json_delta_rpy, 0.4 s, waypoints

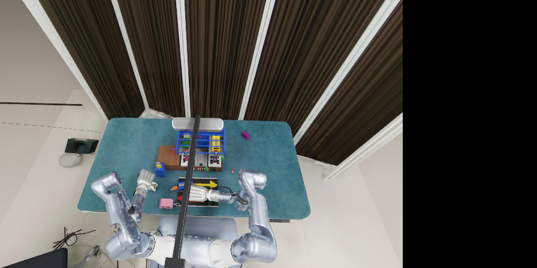R 301 10 61, 0 1 -100, -3 100 1, 67, tips -26 85 121, -39 141 135, -34 77 77, -48 82 64, -65 80 58. L 353 315 78, 5 25 -97, 97 -23 0, 54, tips -4 91 126, 11 134 149, 13 82 72, 32 78 72, 49 80 66. Camera -93 -35 1273, 56 3 -82, 5 -100 0

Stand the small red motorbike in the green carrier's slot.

{"right": {"position": {"x": -0.9, "y": -1.1, "z": -1.1}, "rotation": {"roll": -0.2, "pitch": 0.0, "yaw": 0.0}, "grip": 0.80, "thumb": {"thumb_x": -1.0, "thumb_y": -4.1, "thumb_z": 3.0}, "index": {"index_x": 0.3, "index_y": 3.9, "index_z": -0.1}}, "left": {"position": {"x": 0.6, "y": -26.7, "z": -13.7}, "grip": 0.60, "thumb": {"thumb_x": -0.1, "thumb_y": 0.7, "thumb_z": -0.6}, "index": {"index_x": 0.0, "index_y": -0.2, "index_z": 0.0}}}
